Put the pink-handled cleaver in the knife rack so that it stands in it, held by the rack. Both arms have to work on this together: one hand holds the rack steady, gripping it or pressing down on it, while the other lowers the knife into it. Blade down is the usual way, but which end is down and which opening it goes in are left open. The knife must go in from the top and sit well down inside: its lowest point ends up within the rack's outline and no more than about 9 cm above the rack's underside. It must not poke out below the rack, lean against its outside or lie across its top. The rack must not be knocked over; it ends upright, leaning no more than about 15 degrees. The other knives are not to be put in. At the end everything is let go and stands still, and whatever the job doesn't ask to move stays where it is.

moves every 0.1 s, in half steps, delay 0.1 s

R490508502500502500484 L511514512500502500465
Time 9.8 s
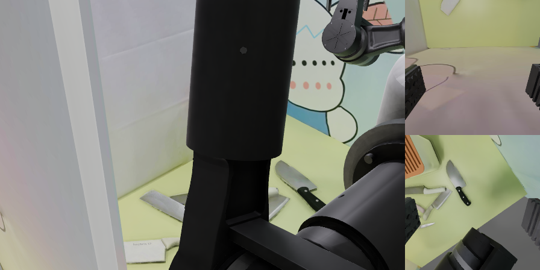C535 R589602527501600501600498501080e579604487 L439602396501600505566503425080e505496349

R483516504497504500484 L527526524500506500465
R468530506496510502494 L549552541500512500481e492502506
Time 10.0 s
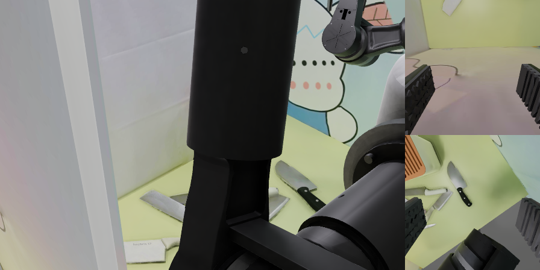C535 R587603528501600501600499499067e578604486 L441604398501600505564503423050e505496350

R454542510495514503500 L564570557500518500500e485506511
R444556509490520505500 L578580569500526500500
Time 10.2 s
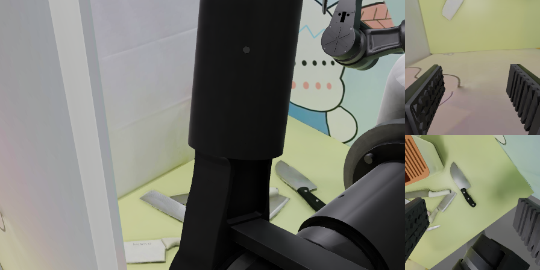C535 R582607529499600500600501493066e577606484 L447612405500600506559505419048e505497353

R435562510488526505500 L579586567499528501500
R435562507486528507500 L578590566497532503500e490526547
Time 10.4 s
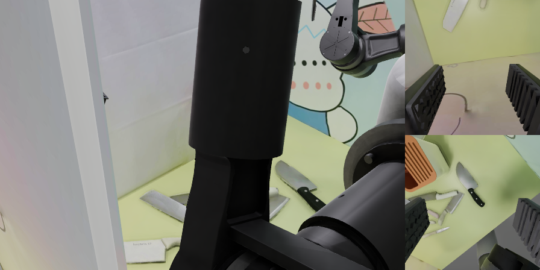C535 R576613531497600497598503482066e576607480 L454621413499600506550506413048e505500357

R438558507486528507500e504526496 L576590565497534503500e479530545
R445556505486530507500e509530505 L583590569499540501500
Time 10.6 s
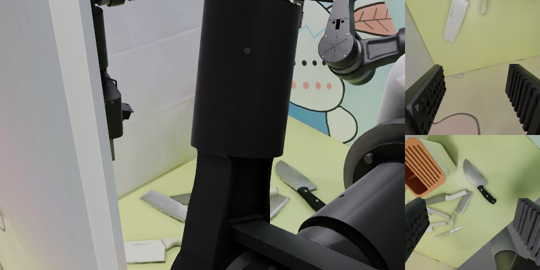C535 R568618531492599493596505471066e576609479 L462630420497600506538506408048e505503363

R457556513488532505500 L578590566496542504500
R455554508488530505500 L576594565496542504500e482552562
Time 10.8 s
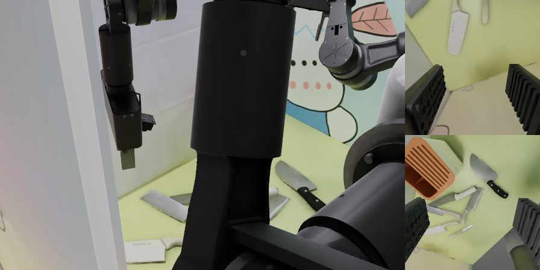C535 R564624533489599490591506459066e576610478 L469640428496600505523506403048e504508369

R454550504486530507500e504520498 L576594562496544504500e457554555
R454548504486530507500e509528505 L579594562497546503500
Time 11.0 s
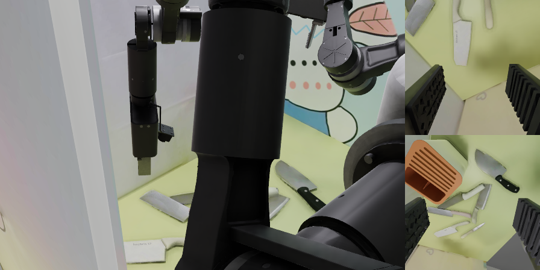C535 R557629533484598487585507448066e576612478 L476650435493600505505505400048e501514376

R462554509488530505500 L578596563497546503500
R461552505488530508500 L573596559496546504500e444588560
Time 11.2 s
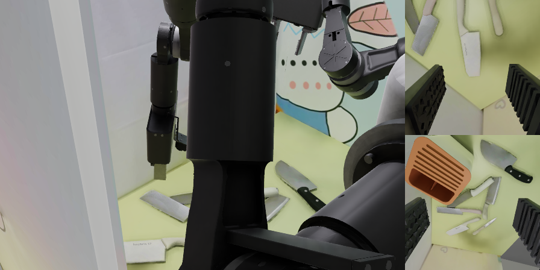C535 R554634535481597485578506438066e576613477 L484659443492599506487505401048e497521382

R458552503488532508500e505524494 L577600560497546503500e438602560
R456552504486532507500e510534501 L576602556497544503500
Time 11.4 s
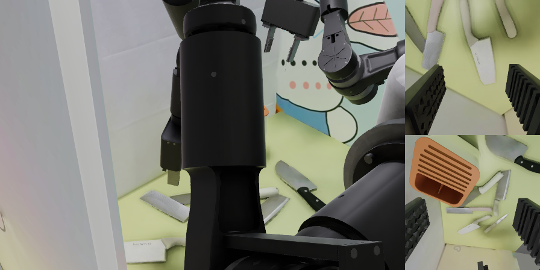C535 R549639535475595483570506428066e576615476 L491669450490599507469503405048e492531389

R461560508488530505500 L574604558497542503500
R462558507489526506500 L571602555496536502500e451646550
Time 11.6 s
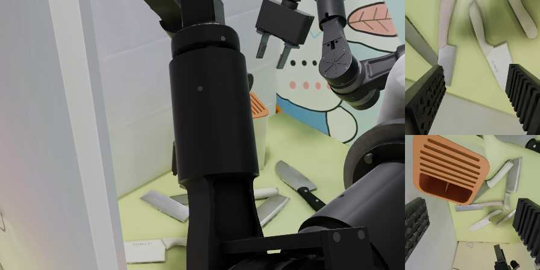C535 R545644537471594483560504420066e576618475 L498679457488599509454502411048e487544394

R463556502489524506500e510532495 L568598550497532500500e454656542
R473542500492516503500e519538506 L553574534497520497500
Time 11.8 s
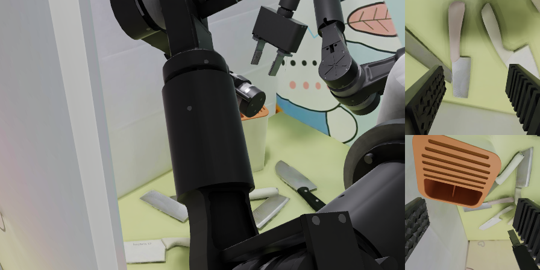C535 R540649537466592481553502415066e577620475 L504689463487599510442501418048e484558399

R489534504496508499500 L536552516497508497500
R493518502 L516524509e489546506
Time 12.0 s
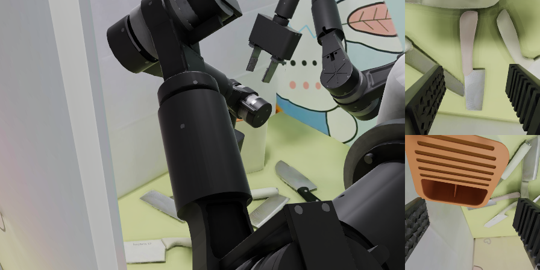C535 R539653537466592481550501413066e578623475 L508694466488599510439501420048e482567401

R497508497e506510502 L507508498e487522499
Re506510505 L501500496
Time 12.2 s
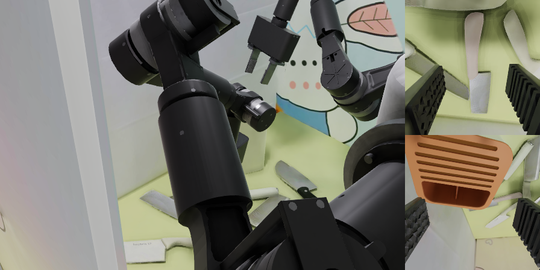C535 R538653537465592482550501413066e579624475 L509695466489599509438500421048e482570401

R501504501 L497498497
hold
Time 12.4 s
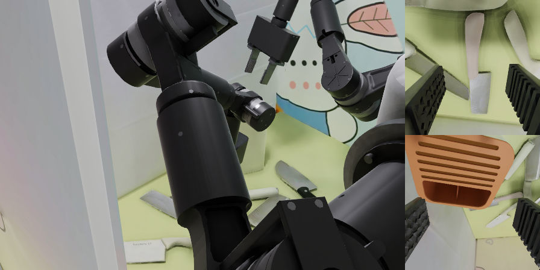C535 R538653537466592482550501413066e579624475 L509695466489599509439500421048e481570401

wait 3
R497518497 L496522504
R493534493497500503500 L492544509501500499500
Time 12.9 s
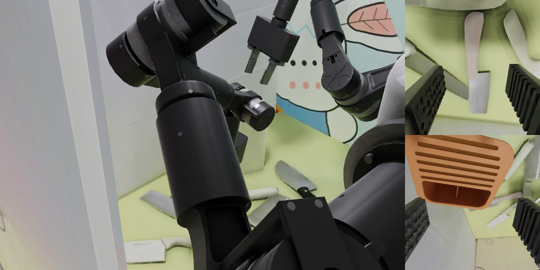C535 R538655537466592482549501413066e579625475 L509696466489599509439501420048e481572401

R488558487494500510500e524552494 L488578511504498496500e473584497
R488578484492500515500e534570495 L487602512508498494500e466610494
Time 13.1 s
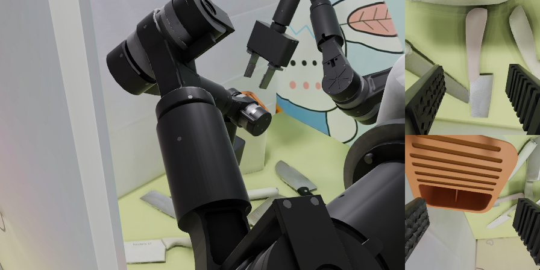C535 R535659535461590479550501413066e581629474 L508703469490599512439503421048e479579401

R501582490492500509500 L496608502504498493500
R502572494493500507500 L500598494501498496500
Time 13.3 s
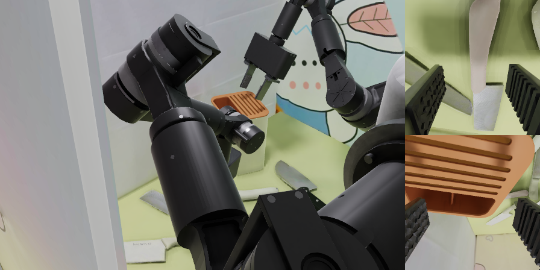C535 R536669534458588477549501413066e584635473 L506714470492599514440506420048e477589401

R500544497 L503566497
R500520497e529534512 L502538494e484564485
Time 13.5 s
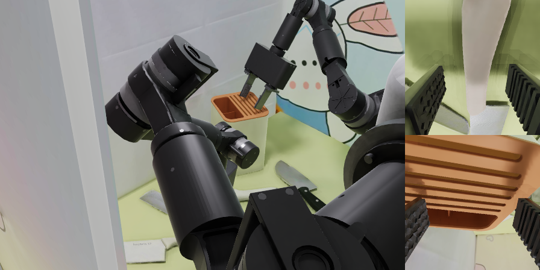C535 R536674534456587476549501413066e586638473 L506722469493599514441507420048e477596400

R501512499e534536519 L501516499e475554483
R506514505 L508508497
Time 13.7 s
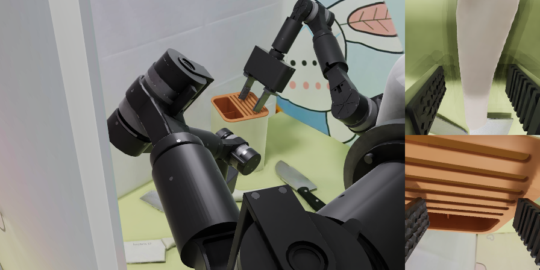C535 R535674535455586476549502413066e588641474 L506723469492599514440507420048e476601399

R506510502
Le496510496
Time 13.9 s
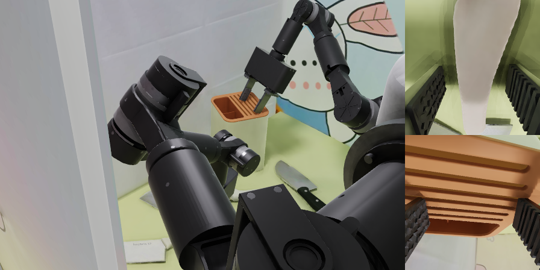C535 R535674535455586476549501413066e589642475 L506724469493599514440507420048e475602399

Le496510496
hold
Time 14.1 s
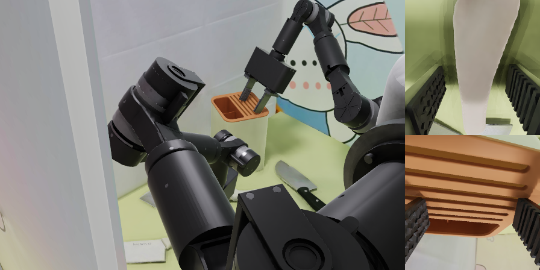C535 R535674534455586476549501413066e589642475 L506724469493599514440507420048e475603398

hold
hold
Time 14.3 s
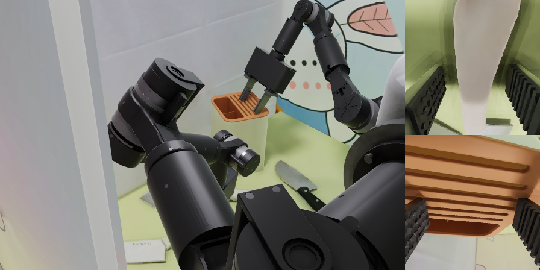C535 R535674534455586476549501413066e589642475 L506724469493599514440507420048e475603398

L500498500500500500460
R500504500 L500500500500500500460
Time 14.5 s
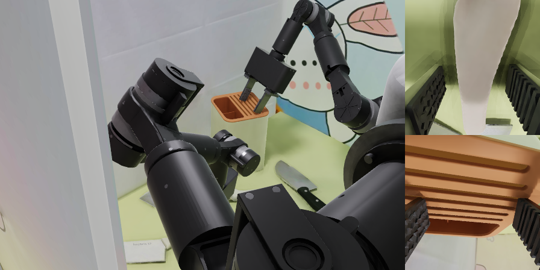C535 R535674534455586476549501413066e589642475 L507724469493599514440507420031e475603398

L499500499500500500470
Re524520516 L499500499500500500476e490520491
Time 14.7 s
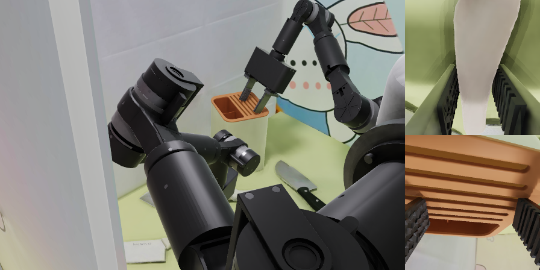C535 R535674534455586476549501413066e590643475 L506724469493599514440507420026e474604398

Re531526519 L500480500500500500476e485508492
R506506502 L503462500499498499476
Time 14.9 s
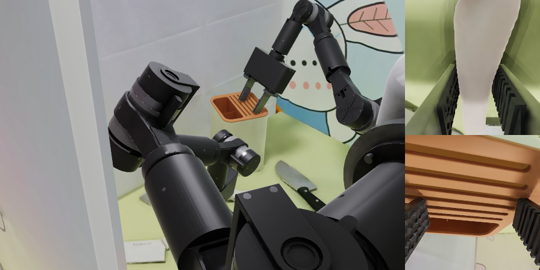C535 R535674534455586476549501413066e592645476 L507723469493599514440507420026e473604397

R504506501 L502422513501498499490
R501504499 L506390521501498496490
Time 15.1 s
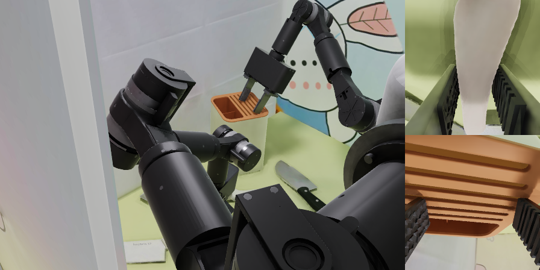C535 R535674534455586476549501413066e593645477 L508716469494599513441507420026e471600397

R501504499e519514514 L508374531503492487490
R503504500e525518517 L511370539504486480490e481408494
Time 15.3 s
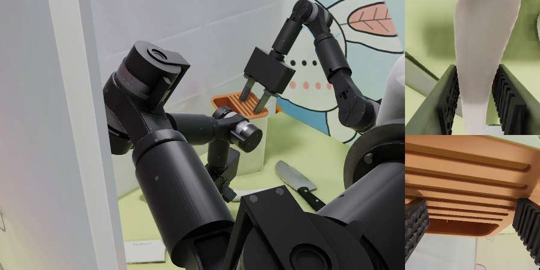C535 R534674534455586476549501413066e594646478 L509704472498599513444510418026e469592397

R507508504 L511366545504482474490e485406492
R504506501 L512366553507480471490
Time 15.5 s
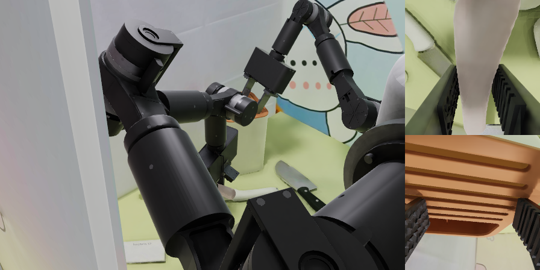C535 R535674534455586476549501413066e596647479 L512691475508599514451516414026e467584396

R501504499 L516374554506476466490
Re516510512 L516376554506472463490e488444487
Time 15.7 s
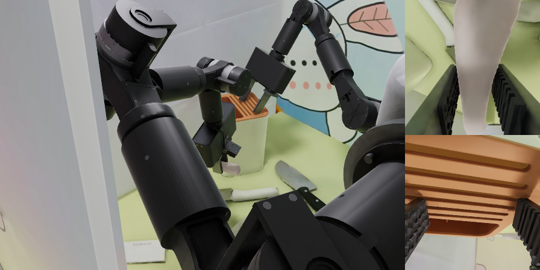C535 R535674534455586476549501413066e596648479 L514678481519597517461523411026e465578395

R503504500e519512514 L516382557506472460490e494442489
R506506502 L512390556503474463490
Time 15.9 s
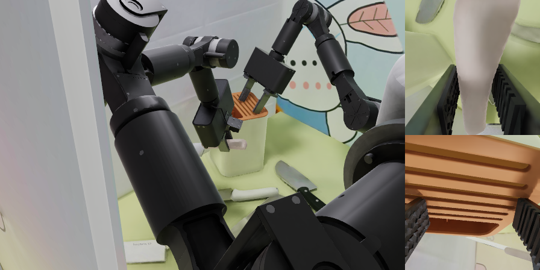C535 R535674534455586476549501413065e598649480 L517665486532592521476530408025e464574394

R503504500 L515398556505474461490
R503504500 L517406553506474460490e490480491
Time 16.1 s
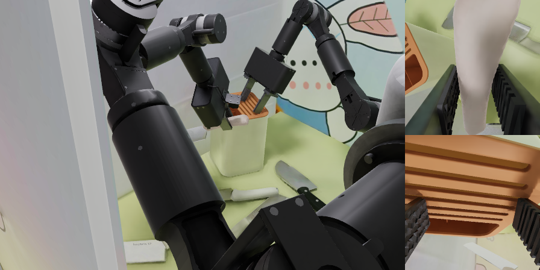C535 R535674534455586476549501413065e598649481 L519654493543587526490534406025e463571393

R501504501e513506512 L514414550505472459490e495474493
R501504501e515508513 L506420551505472464490
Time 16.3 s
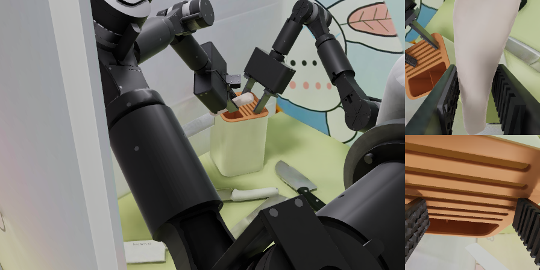C535 R534674534455586476549501413065e599649481 L521645498553578533506535407025e462570392

R504506501 L512422550505474461490
R503504500 L511428547503476460490
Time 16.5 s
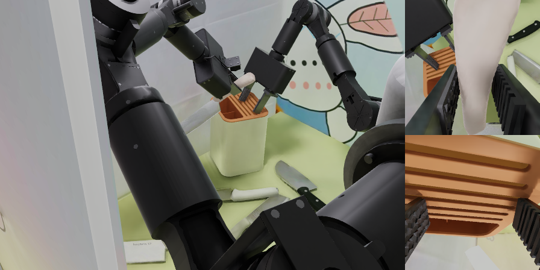C535 R535674534455586476549501413065e600650482 L523636504560569540521535409025e461570391

R503504500 L509436548503474460490e496496496
R503504500 L509438548505474459490e498488496
